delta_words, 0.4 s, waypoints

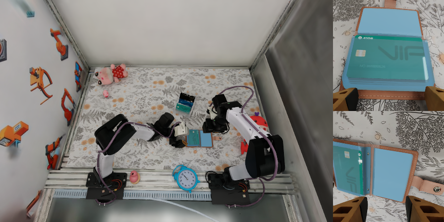R 220 867 355, -19 98 -1, 98 19 8, 39. L 92 930 343, 82 57 -4, 1 -7 -100, 66. Camera 946, -1 87 48, 100 1 0

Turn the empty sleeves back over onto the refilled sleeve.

R right 9 down 25 away 12 tipnear 1 cw 6 open 1 L right 14 up 16 away 4 tipaway 3 cw 1 tipright 4 open 1
